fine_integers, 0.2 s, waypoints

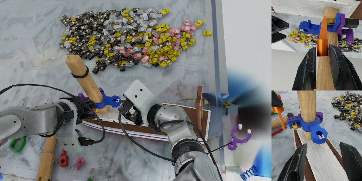R 354 7 124, 48 81 -33, 86 -51 0, 43. L 322 89 164, 63 -12 -76, 4 99 -13, 15. Camera 0 -198 717, 53 25 -81, 14 -97 -21
35398,703,12418,-18947,-10787,-13440,4315,32229,8874,16363,-103,24483,-1701,1462

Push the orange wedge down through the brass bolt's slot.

35383,722,12390,-18943,-10767,-13450,4424,33580,9096,17055,1120,23325,-322,0
